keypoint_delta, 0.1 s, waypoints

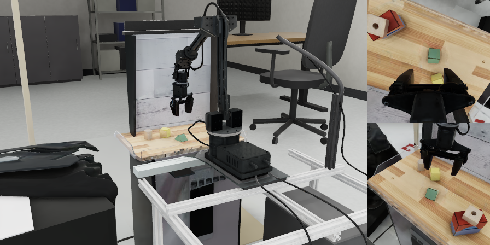R -6 334 1247, 0 100 1, -70 1 -71, 51. Camera 436, 0 29 96, 100 1 0

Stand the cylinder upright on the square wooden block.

R445499503494500512505500491
